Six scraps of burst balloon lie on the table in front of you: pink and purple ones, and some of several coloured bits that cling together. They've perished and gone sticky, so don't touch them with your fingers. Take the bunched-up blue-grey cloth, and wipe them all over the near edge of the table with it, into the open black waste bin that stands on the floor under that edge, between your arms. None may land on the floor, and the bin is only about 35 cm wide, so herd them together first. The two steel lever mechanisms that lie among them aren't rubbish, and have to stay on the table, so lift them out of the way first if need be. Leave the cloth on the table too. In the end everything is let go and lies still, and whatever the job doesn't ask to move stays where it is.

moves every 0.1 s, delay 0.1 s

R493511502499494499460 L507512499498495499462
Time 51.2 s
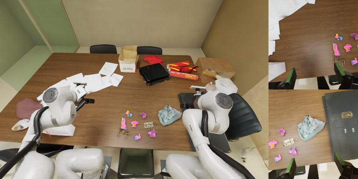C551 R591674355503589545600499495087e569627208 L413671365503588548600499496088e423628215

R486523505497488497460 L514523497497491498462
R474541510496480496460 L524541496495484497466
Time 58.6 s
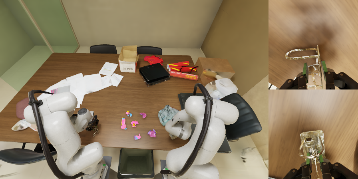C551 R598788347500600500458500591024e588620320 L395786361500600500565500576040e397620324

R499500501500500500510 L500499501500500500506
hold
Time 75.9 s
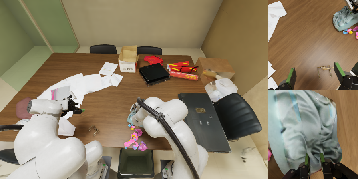C551 R516775389506598517524482595025e534623312 L390702373541579545574500433088e433602259

R472503472500475500490
R482503459499480500490
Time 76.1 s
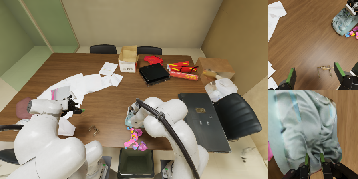C551 R508775387502598519502481598025e535623312 L390702373541579545574500433088e433602259

R491503451499485500490
R495503452498489500490
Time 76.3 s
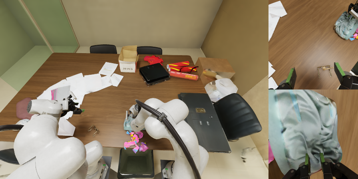C551 R505775379499598519489481598025e535621310 L390702373541579545574500433088e433602259

R499503459499493499490
R501503464499496499490
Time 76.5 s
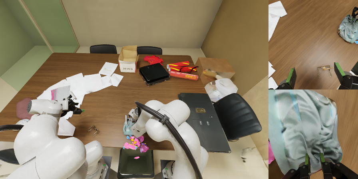C551 R504775370498598518482482597025e536619307 L390702373541579545574500433088e433602259

R503503465
R504503464499499499490
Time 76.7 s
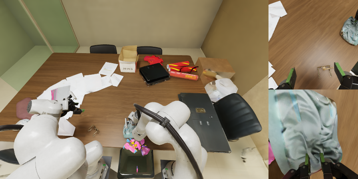C551 R503775364497598518480481596025e535618304 L390702373541579545574500433088e433602259

R506503464
R506503464
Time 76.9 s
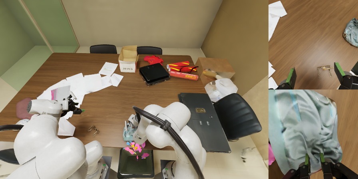C551 R504775357497598518479481596025e534617301 L390702373541579545574500433088e433602259

R506503464
R506503464
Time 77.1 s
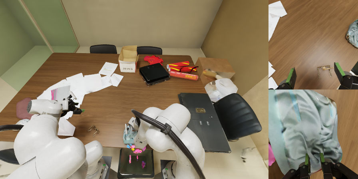C551 R504775351497598519479481596025e534616298 L390702373541579545574500433088e433602259

R506503465
R507503466
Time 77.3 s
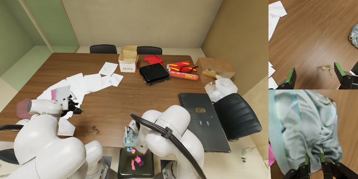C551 R505775345497598519479481596025e533615294 L390702373541579545574500433088e433602259

R507503492
R507502516499501499490
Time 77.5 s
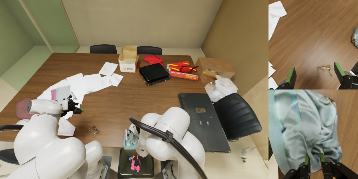C551 R506775340497598519479481596025e532614292 L390702373541579545574500433088e433602259

R507502532
R506503531
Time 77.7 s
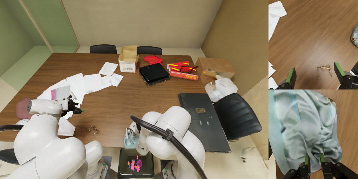C551 R507775344498598518480482596025e533614294 L390702373541579545574500433088e433602259

R500502513
R500502503
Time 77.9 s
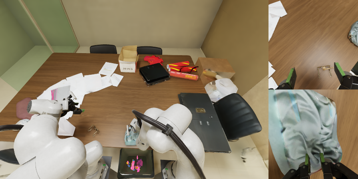C551 R508775350498598518480482596025e535615298 L390702373541579545574500433088e433602259

R499502498
R499502498
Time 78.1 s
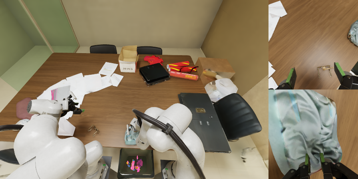C551 R508775351498598518480482596025e535615298 L390702373541579545574500433088e433602259

R499502498
R499502498
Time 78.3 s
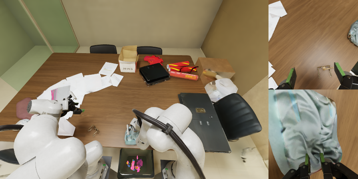C551 R508775351498598518480482596025e535615298 L390702373541579545574500433088e433602259

R500502498
R500502498
R500502498
R500501498
R500501498
R500501498
R500502498
R500501498499500500535
R500500498499500500535
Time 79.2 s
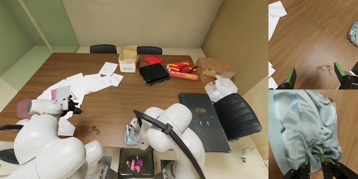C551 R508775351498598518480482596025e535615298 L390702373541579545574500433088e433602259

R500498498500500500540
R499496499500500500537
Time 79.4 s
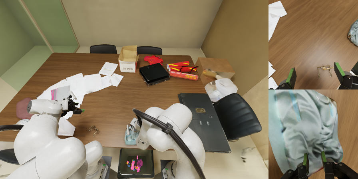C551 R508776350498598518480482596037e535615298 L390702373541579545574500433088e433602259

R499481499497500500540
R500467499494500500537
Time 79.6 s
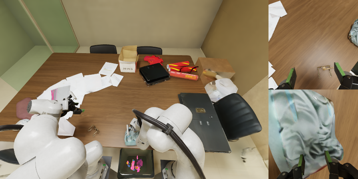C551 R508775350498599517480483596054e537614297 L390702373541579545574500433088e433602259

R501446500491500499528
R502439498489500498519
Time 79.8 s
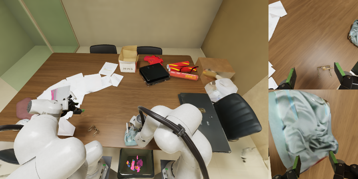C551 R508766350498599512480488597072e545609294 L390702373541579545574500433088e433602259

R499449498491500499510
R499464499493500500500
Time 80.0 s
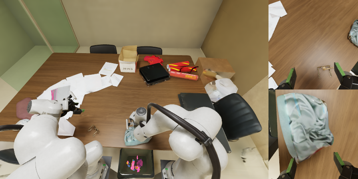C551 R508754350499600505480495598086e556604287 L390702373541579545574500433088e433602259

R501488499497500500500
R500495500
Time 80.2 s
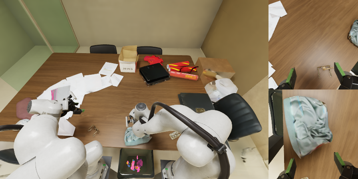C551 R508748350500600501480499598087e560602284 L390702373541579545574500433088e433602259

hold
hold
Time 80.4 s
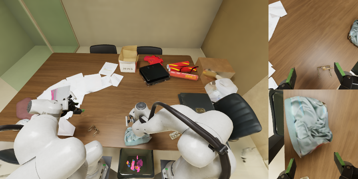C551 R508748350500600500480500598087e561602284 L390702373541579545574500433088e433602259

hold
hold
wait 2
